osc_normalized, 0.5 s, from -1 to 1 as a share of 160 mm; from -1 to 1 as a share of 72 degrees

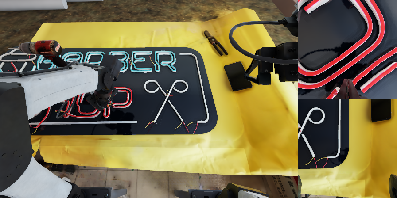R 267 -271 315, 46 1 -89, 2 -100 0, 98. L 350 205 48, 25 33 -91, 83 -56 2, 1. Camera 47 -2 566, 52 2 -86, 2 -100 -1

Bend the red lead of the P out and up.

[0.000, 0.000, 0.000, 0.000, 0.000, 0.000, -1.00, -0.026, 0.002, 0.000, 0.012, 0.001, 0.154, 1.00]
